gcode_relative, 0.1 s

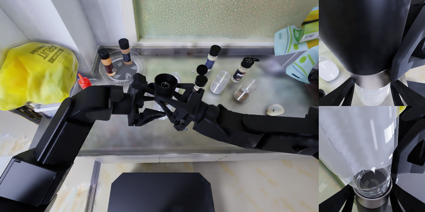R 429 10 193, 45 87 21, -89 41 20, 51. L 423 16 135, 16 -92 -36, -98 -17 0, 55. Base. Camera 216 25 488, 50 -1 -86, 0 -100 1

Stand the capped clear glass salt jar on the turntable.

T1 G91 G1 X-0.2 Y0.7 Z-1.6 A-0.9 B-1.1 C0.2 S40.7
T2 G91 G1 X-1.2 Y-0.1 Z1.6 A-0.2 B-0.3 C0.3 S43.2
